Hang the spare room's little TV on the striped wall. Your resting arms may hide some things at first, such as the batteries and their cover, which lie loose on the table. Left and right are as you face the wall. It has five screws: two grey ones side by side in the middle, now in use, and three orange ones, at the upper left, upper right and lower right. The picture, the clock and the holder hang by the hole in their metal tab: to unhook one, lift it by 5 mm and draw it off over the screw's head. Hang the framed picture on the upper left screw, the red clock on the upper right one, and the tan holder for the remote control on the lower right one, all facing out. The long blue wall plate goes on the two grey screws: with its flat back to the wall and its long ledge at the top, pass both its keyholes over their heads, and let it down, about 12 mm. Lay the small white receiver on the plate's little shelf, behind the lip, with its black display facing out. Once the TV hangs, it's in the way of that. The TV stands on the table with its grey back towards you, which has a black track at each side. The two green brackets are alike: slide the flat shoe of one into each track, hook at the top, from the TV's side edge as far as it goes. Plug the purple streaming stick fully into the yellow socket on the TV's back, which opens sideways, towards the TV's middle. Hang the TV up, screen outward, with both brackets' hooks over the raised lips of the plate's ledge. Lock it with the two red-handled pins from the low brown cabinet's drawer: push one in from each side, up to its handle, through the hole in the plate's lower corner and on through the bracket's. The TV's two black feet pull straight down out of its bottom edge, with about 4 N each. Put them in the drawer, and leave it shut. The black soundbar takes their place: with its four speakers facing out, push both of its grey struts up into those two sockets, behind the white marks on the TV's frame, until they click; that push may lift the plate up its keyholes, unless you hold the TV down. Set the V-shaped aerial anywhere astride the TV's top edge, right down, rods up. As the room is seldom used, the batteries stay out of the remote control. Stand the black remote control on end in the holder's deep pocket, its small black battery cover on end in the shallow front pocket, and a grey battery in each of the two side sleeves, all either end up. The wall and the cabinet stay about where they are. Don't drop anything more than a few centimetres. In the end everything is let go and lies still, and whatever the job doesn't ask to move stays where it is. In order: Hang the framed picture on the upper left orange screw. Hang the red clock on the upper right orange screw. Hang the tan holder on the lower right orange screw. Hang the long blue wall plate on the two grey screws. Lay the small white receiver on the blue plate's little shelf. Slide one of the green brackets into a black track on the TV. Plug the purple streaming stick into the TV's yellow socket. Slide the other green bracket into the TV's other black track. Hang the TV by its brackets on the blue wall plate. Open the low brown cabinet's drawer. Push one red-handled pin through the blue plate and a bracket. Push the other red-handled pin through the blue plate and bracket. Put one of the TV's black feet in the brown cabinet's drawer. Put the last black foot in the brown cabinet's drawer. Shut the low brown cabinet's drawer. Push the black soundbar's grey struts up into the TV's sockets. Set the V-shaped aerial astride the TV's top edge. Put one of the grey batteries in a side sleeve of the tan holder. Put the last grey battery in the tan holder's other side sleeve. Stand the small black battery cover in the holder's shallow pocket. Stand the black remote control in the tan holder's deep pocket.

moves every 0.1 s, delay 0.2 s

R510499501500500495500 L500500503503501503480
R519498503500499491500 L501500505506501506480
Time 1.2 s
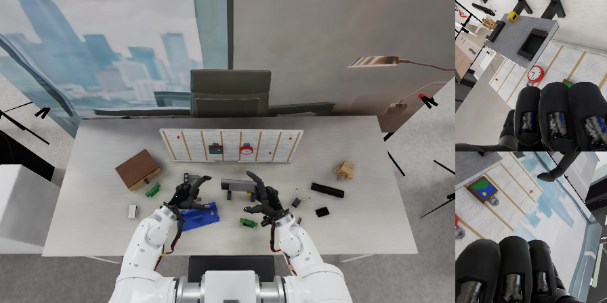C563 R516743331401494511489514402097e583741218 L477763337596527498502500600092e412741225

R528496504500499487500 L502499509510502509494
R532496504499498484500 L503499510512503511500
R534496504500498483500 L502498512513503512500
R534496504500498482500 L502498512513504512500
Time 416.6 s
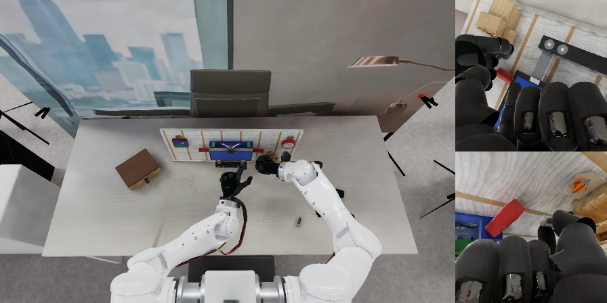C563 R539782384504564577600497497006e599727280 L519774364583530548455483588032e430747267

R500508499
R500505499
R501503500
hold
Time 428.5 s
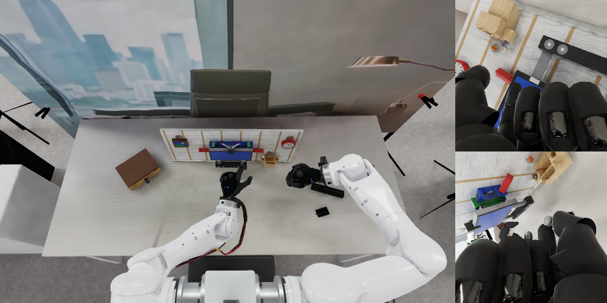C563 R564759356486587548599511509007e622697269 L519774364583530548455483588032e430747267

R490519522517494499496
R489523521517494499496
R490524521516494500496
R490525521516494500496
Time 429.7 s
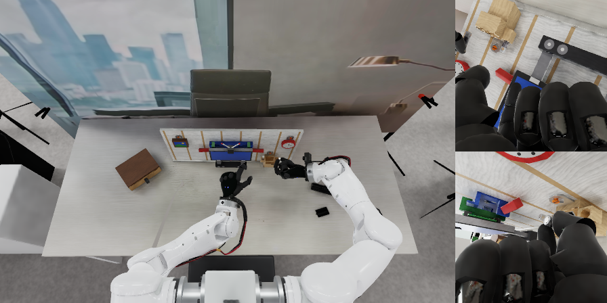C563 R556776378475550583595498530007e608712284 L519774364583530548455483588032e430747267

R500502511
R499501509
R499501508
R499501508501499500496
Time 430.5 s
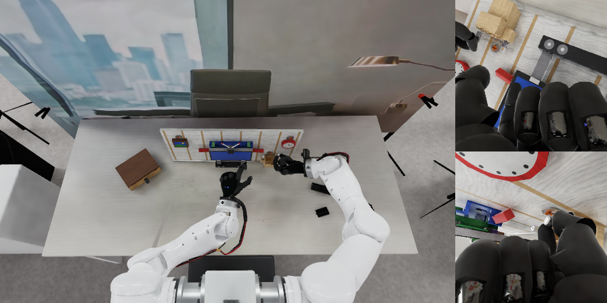C563 R556779384474550583595498531007e603715289 L519774364583530548455483588032e430747267

R500498501
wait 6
R500501501501500497496
R501502501501500495496
R500502500501500497496
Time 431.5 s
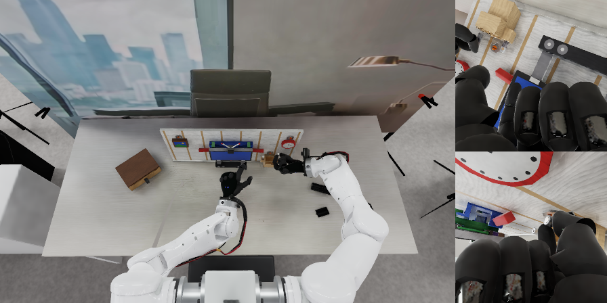C563 R556779385475549583595496531007e602714290 L519774364583530548455483588032e430747267

R500502499
R500505499
R500507499
R499510498
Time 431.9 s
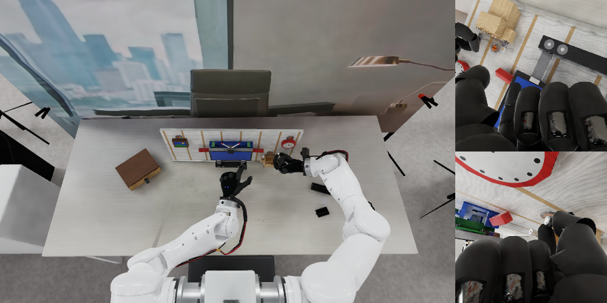C563 R556779385476549584595493531007e602714290 L519774364583530548455483588032e430747267

R499510498
R499508498
R500505498
R500504498
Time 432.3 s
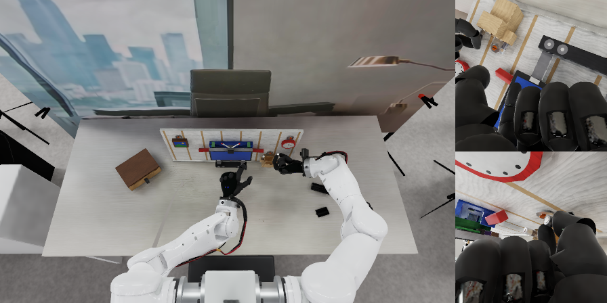C563 R556781385476549584595493531007e602715290 L519774364583530548455483588032e430747267

R500504499
R500503499
R500503498
R500502498
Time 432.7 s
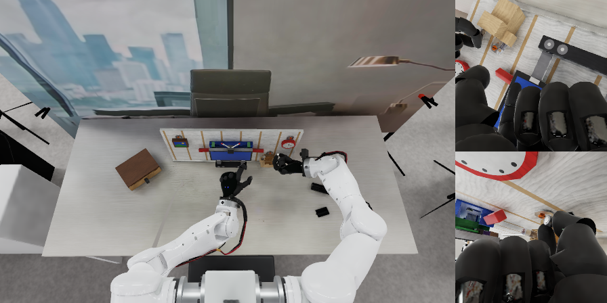C563 R556781385476549584595493531007e601715290 L519774364583530548455483588032e430747267

R500502499
hold
hold
hold
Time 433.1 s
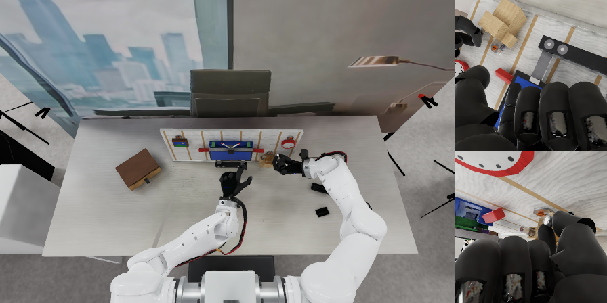C563 R556782385476549584595493531007e601715290 L519774364583530548455483588032e430747267

hold
R501498500
R502495500
R501495500
R500496501
R499496501
R499497501
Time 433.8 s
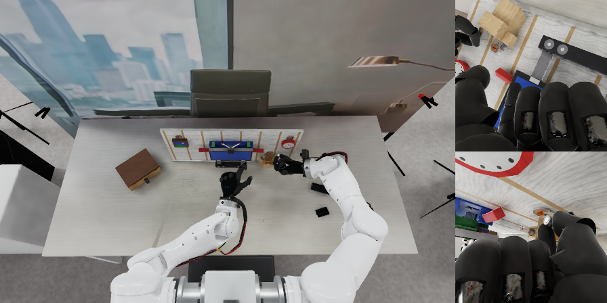C563 R556782384476550584595493531007e602715290 L519774364583530548455483588032e430747267

R499497501
R500497502
R500497502
hold
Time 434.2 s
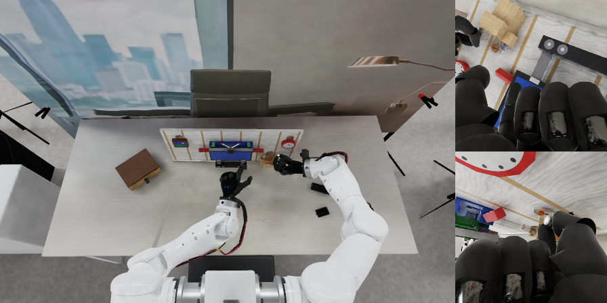C563 R556781385476549584595493531007e602715290 L519774364583530548455483588032e430747267

hold
hold
hold
hold
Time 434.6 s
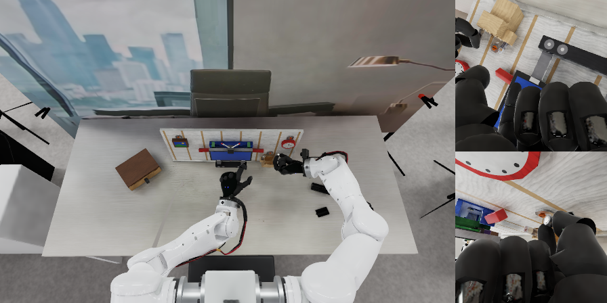C563 R556781385476549584595493531007e601715290 L519774364583530548455483588032e430747267

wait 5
R500500500500499503496
R500500500500497507496
R501502501500497508496
R500504501499498508496
R499503501499498508496
R499502501500498508496
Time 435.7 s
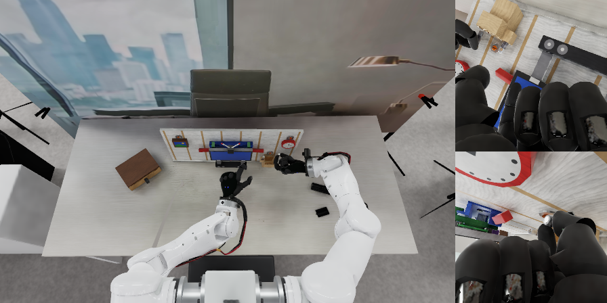C563 R557780385467546582594504535007e595717294 L519774364583530548455483588032e430747267

R499502502500499505496
R498503503e484501510
R497504502
R497507500
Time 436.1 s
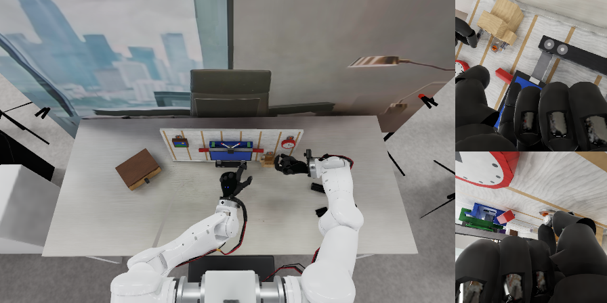C563 R557781385462544582592512536007e587720299 L519774364583530548455483588032e430747267

R498508499
R499508499
R499506499
R500503499
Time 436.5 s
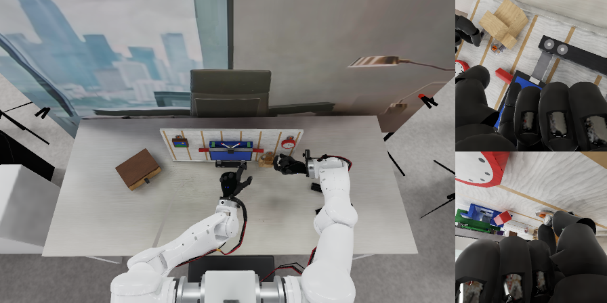C563 R556783385463544582593511536007e584720300 L519774364583530548455483588032e430747267

hold
hold
R501499499500500500496
R502496499
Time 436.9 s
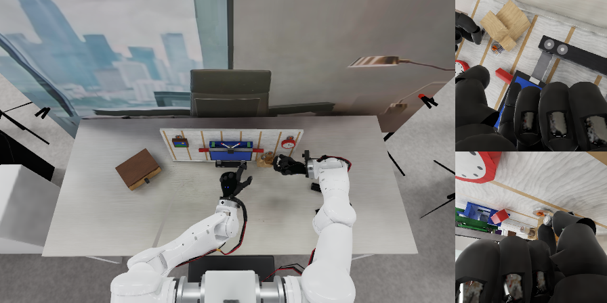C563 R556783385463544582593510536007e584720300 L519774364583530548455483588032e430747267

R502498499
R502500499
hold
hold
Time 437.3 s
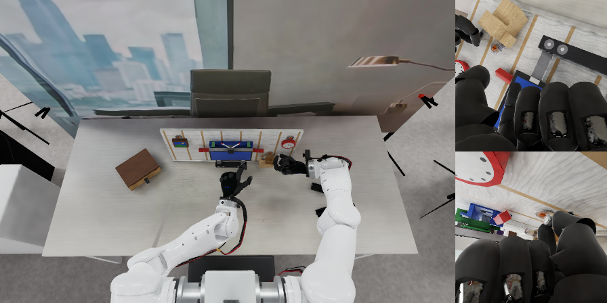C563 R556782385463544582593510536007e586720299 L519774364583530548455483588032e430747267

hold
R500500499500498503496
R500499498500500502496
hold
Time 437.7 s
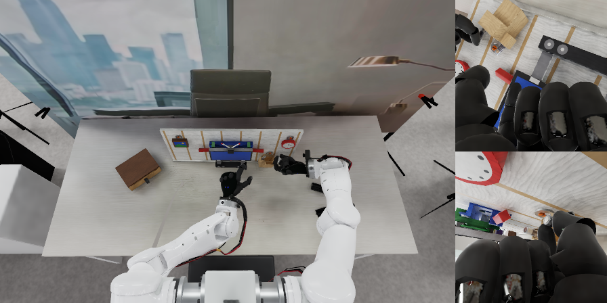C563 R556782385463543582593512536007e586720299 L519774364583530548455483588032e430747267

hold
hold
hold
R500499500
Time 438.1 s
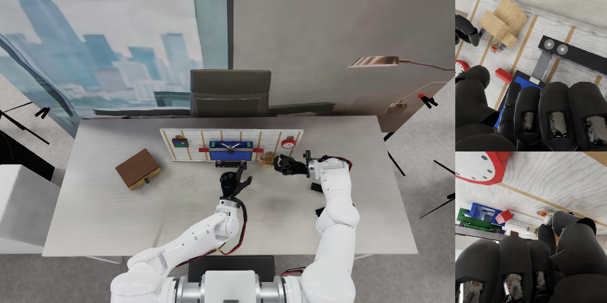C563 R556782385463543582593512536007e586720299 L519774364583530548455483588032e430747267

R501497500
R501497500
hold
hold
hold
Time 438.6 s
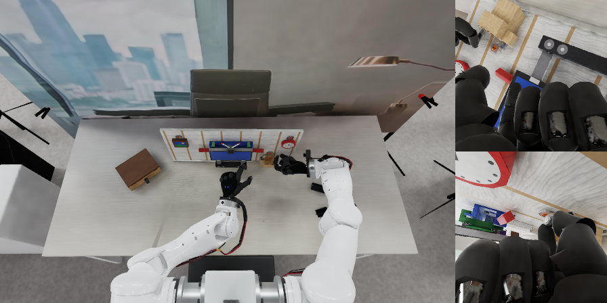C563 R557781385463544582593512536007e587719299 L519774364583530548455483588032e430747267

hold
R499500500500500497496
R498499501500500495496
R500499499500499497496
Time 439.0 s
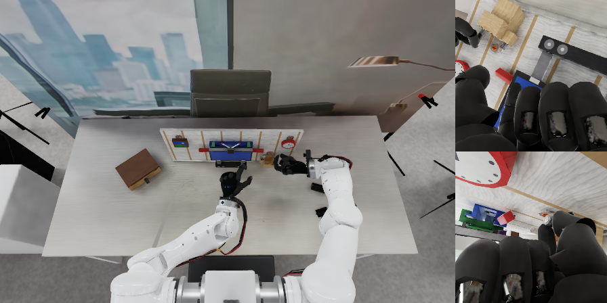C563 R556781385463544582593511536007e588719298 L519774364583530548455483588032e430747267

hold
R500502501
R499504501
R498505501
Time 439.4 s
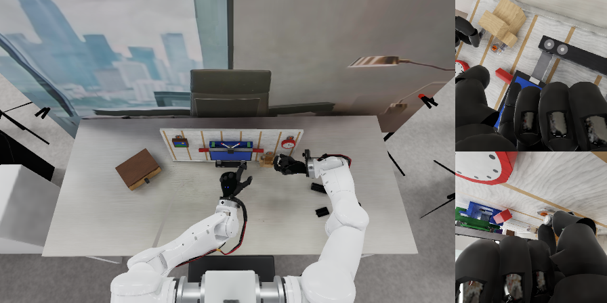C563 R556782385465546582593508536007e591718297 L519774364583530548455483588032e430747267

R498505501
R499504501
hold
hold
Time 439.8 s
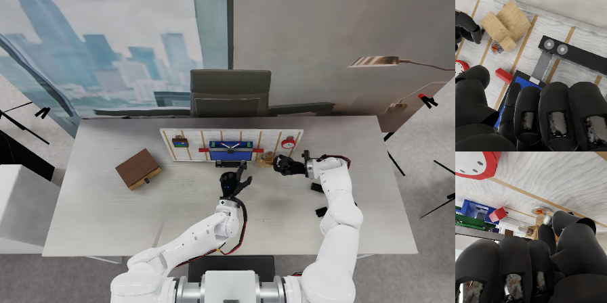C563 R556784385464545582593508536007e587719299 L519774364583530548455483588032e430747267

hold
hold
hold
hold
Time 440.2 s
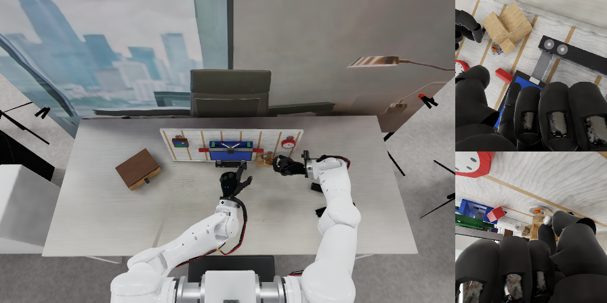C563 R556784385464546582593508536007e587719299 L519774364583530548455483588032e430747267

R500497500
R501496500
R502498499
hold
hold
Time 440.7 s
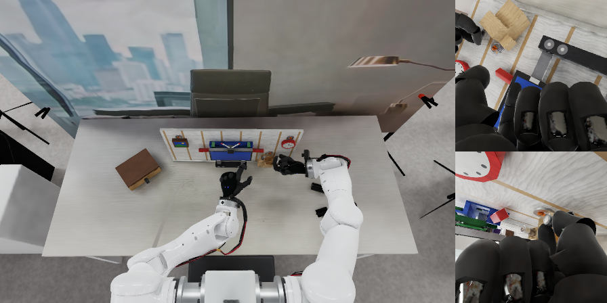C563 R556783385464545582593508536007e588719298 L519774364583530548455483588032e430747267

hold
hold
R500501500500499503496
R500500499500501505496
R497499501500502504496
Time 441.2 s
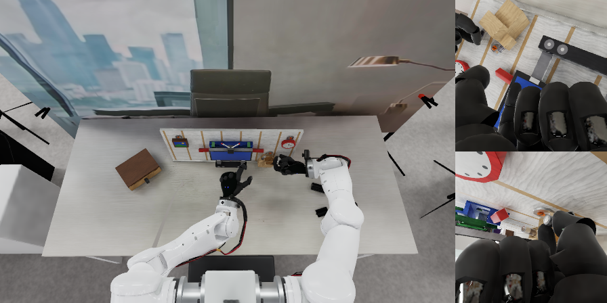C563 R556783385464545582593509537007e588719299 L519774364583530548455483588032e430747267

R499500500
hold
hold
hold
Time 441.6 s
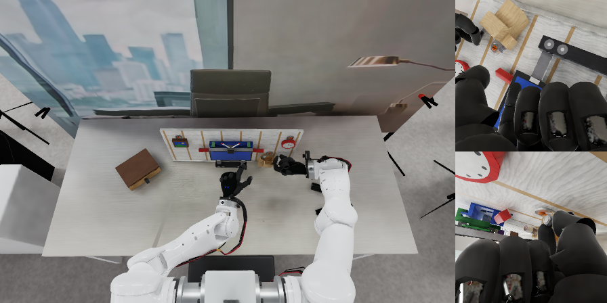C563 R556783385463544582593513535007e584720300 L519774364583530548455483588032e430747267

hold
R500498500
R501496500
R501497500
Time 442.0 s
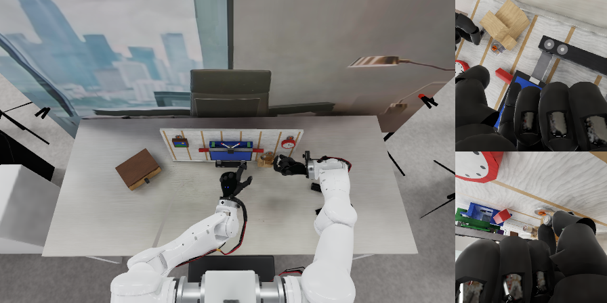C563 R556783385463543582593513535007e584720300 L519774364583530548455483588032e430747267

hold
R501502499
R500502499
hold
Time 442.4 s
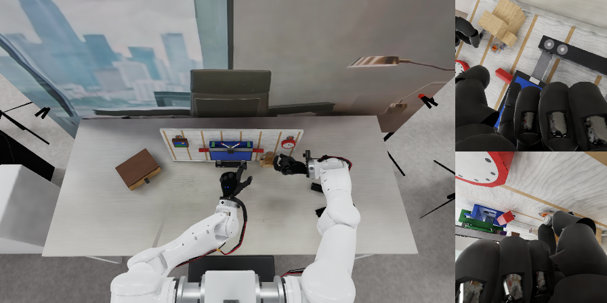C563 R556782385463543582593513536007e586720299 L519774364583530548455483588032e430747267

hold
hold
hold
R501501498499500502496
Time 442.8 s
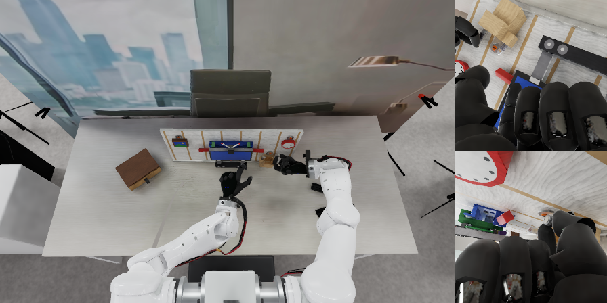C563 R556782385463543582593513535007e586720299 L519774364583530548455483588032e430747267

R501501498
hold
hold
hold
hold
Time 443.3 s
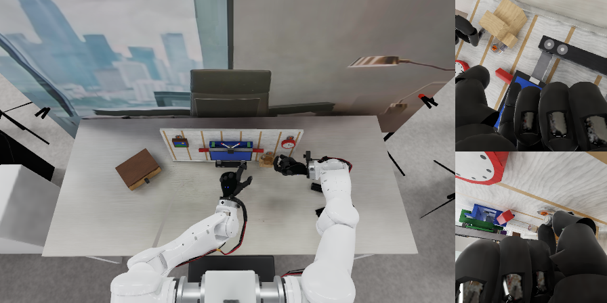C563 R556782384462543582593515535007e585720299 L519774364583530548455483588032e430747267

R500498501
R501497501
R501497501
R500497501
R499498501
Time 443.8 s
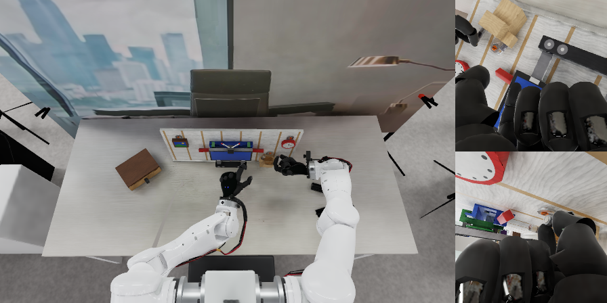C563 R557782384462543582593514535007e585720299 L519774364583530548455483588032e430747267

R500498501
Re505499498
hold
hold
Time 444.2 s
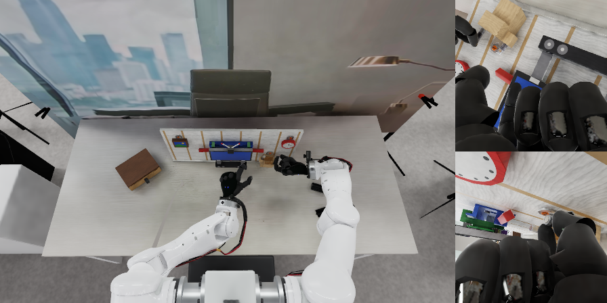C563 R557782384462543582593514535007e586720299 L519774364583530548455483588032e430747267

hold
hold
hold
R500497500500502499496
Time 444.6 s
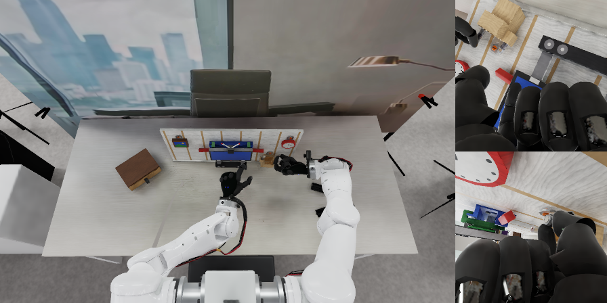C563 R557781384462543582592514535007e586719299 L519774364583530548455483588032e430747267

R499495500499504499496
R502497496497509499496
R502500496496514498496
R501501493495516497496
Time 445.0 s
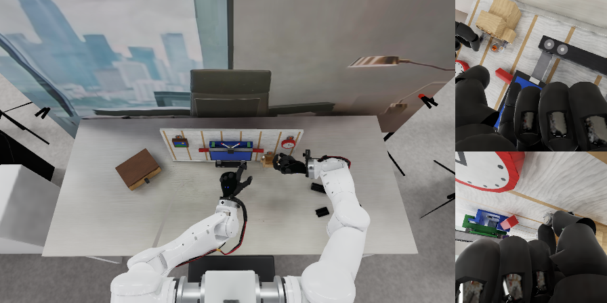C563 R556780386470545584595514527007e596717294 L519774364583530548455483588032e430747267

R501500494495517497496
R499499495495517498496
R499499495495517498496
R498500495495517497496
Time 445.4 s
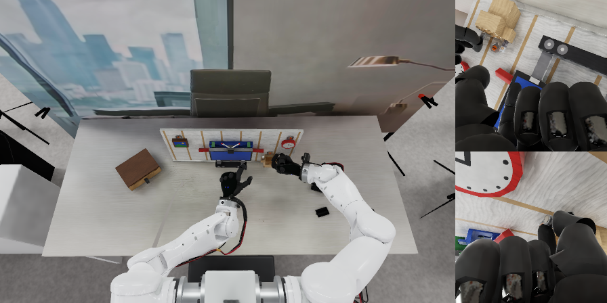C563 R556779386494552585599511500007e608712285 L519774364583530548455483588032e430747267

R497500496495518497496
R496499496496517498496
R496498497496515499496
R497498498498508499496
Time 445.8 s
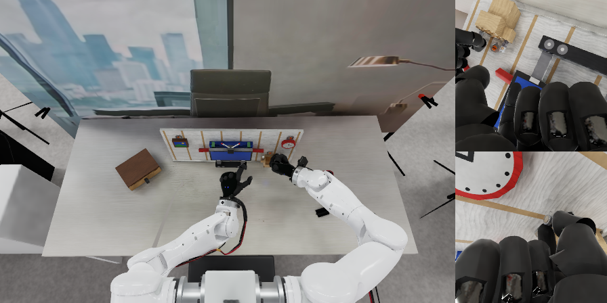C563 R556779385519557580596506473007e612710280 L519774364583530548455483588032e430747267

R497498499
hold
hold
hold
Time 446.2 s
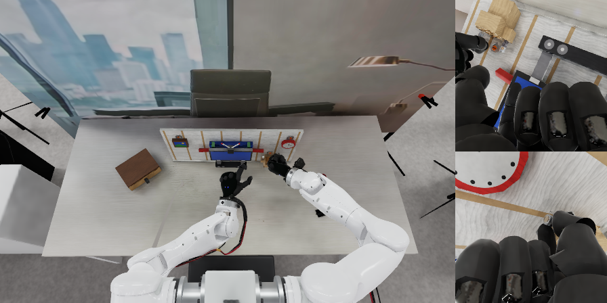C563 R555779384525559577594504467007e612710280 L519774364583530548455483588032e430747267

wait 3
R501500500500493499496
R501499500500487497496
R504498502501485496496
R503497502501484496496
R503499503501484496496
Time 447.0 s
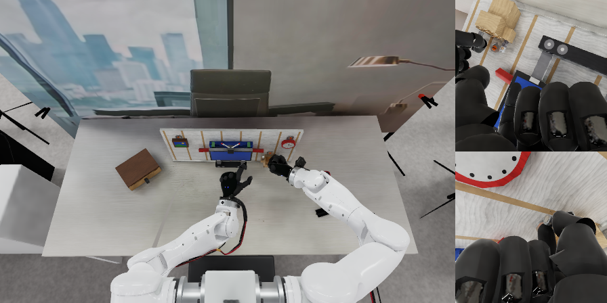C563 R555779384514558580598501482007e612709281 L519774364583530548455483588032e430747267

R502500503502484496496
R502501503501485496496
R501502502501485496496
R500500503501492498496
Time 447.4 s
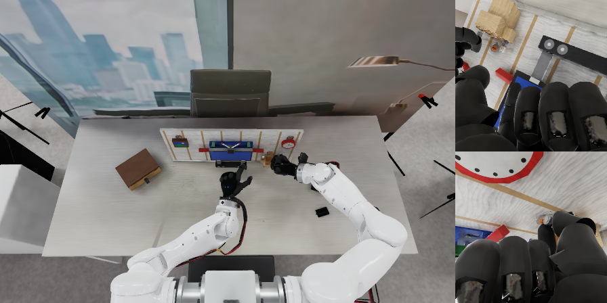C563 R555779383497557582600496506007e610708284 L519774364583530548455483588032e430747267

R500500503
hold
hold
hold
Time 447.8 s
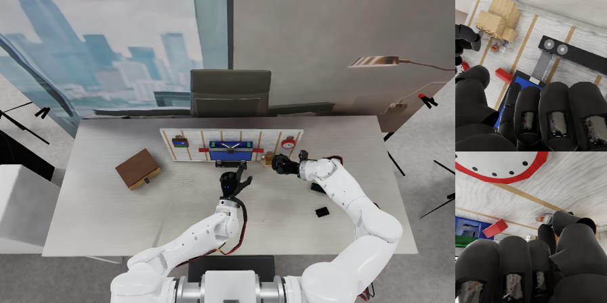C563 R556780384493556583599494513007e609708287 L519774364583530548455483588032e430747267

hold
R500500501500499499496
hold
R500501501
R500504500
R500506500
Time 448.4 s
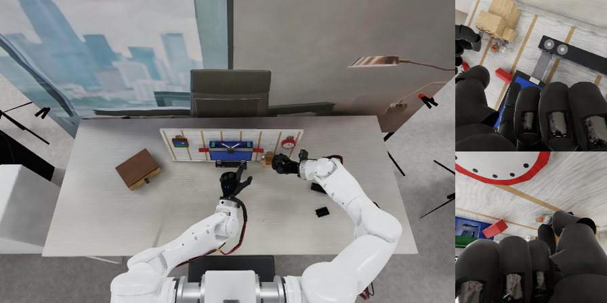C563 R556779385493556583599493513007e608708287 L519774364583530548455483588032e430747267

R500507499
R500508499
R500506499
R501504499
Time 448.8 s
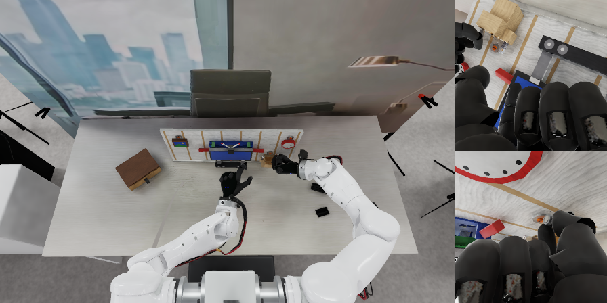C563 R555781385492556583599493513007e607709287 L519774364583530548455483588032e430747267

R501503499
R501502499
R501502499
R501502499
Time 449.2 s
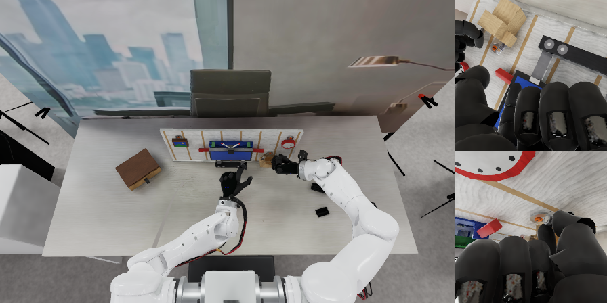C563 R555782385492556583599493513007e607709288 L519774364583530548455483588032e430747267

R501502499
hold
hold
hold
hold
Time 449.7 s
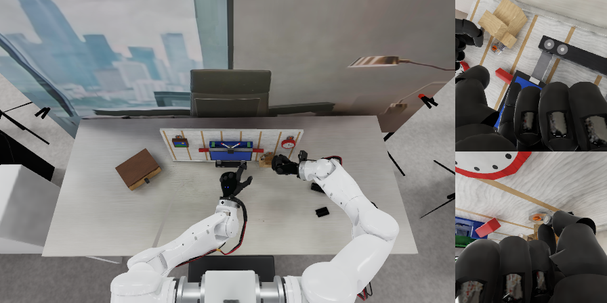C563 R556782385493556583599493514007e607709288 L519774364583530548455483588032e430747267

R500498499500498500496
R500495499500496500496
R500491501501495500496
R499489503501496500496
R499492503
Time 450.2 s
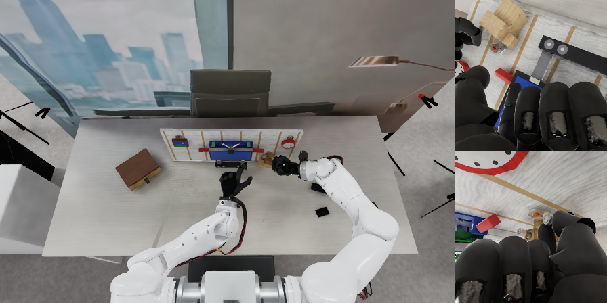C563 R556781384489556582598493518007e607709288 L519774364583530548455483588032e430747267

R499495503
R499497502
R499497502
R499497502
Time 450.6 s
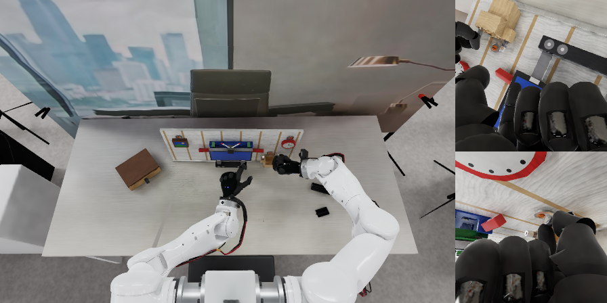C563 R556780384488556582598493520007e607708288 L519774364583530548455483588032e430747267

R499497502
R500497502
R500498501
hold
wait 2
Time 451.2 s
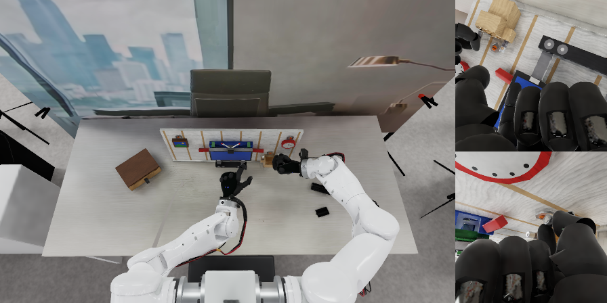C563 R556780384487556582598493520007e607708289 L519774364583530548455483588032e430747267

L501497499499503496500
L502494497498506492500
L501490496496508488500
L501489495495510486500
L500488494496511486500
L500488495496511486500
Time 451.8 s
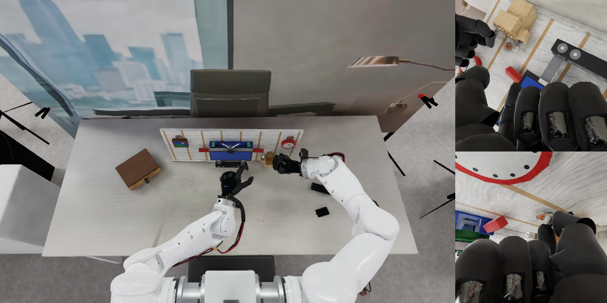C563 R556779384488556582598493520007e607708289 L521770361592517536465494593032e426746267

L500488495496511486500
L500488495496511486500
L500488496495511486500
L501488497495511487500
